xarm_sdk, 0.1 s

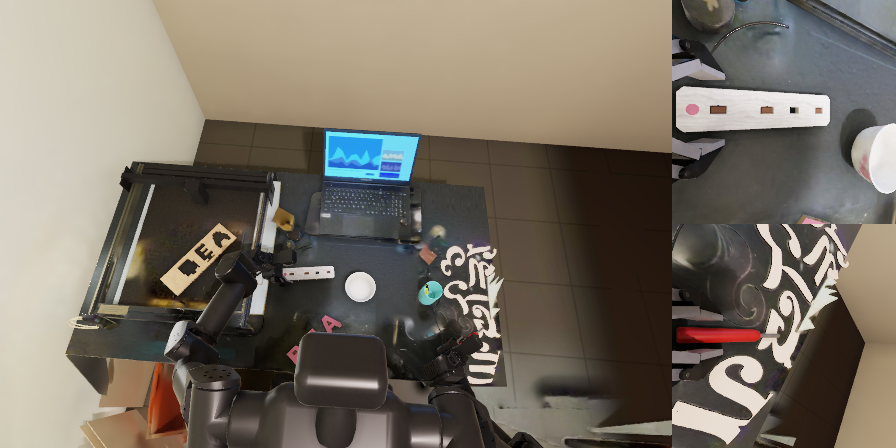R 244 -428 18, 44 -57 -70, -79 -62 0, 31. L 447 195 16, 7 -51 -86, -99 -14 0, 63. Camera 55 17 1363, 41 1 -91, 8 -100 2
right.set_servo_cartesian([244.5, -428.2, 18.3, -180.0, -45.9, -52.0])
right.set_gripper_position(246)
left.set_servo_cartesian([446.7, 194.8, 15.9, -179.9, -30.9, -82.2])
left.set_gripper_position(506)

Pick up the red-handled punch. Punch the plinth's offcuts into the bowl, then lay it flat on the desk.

right.set_servo_cartesian([244.9, -428.4, 18.2, -180.0, -45.9, -51.9])
right.set_gripper_position(0)
left.set_gripper_position(179)
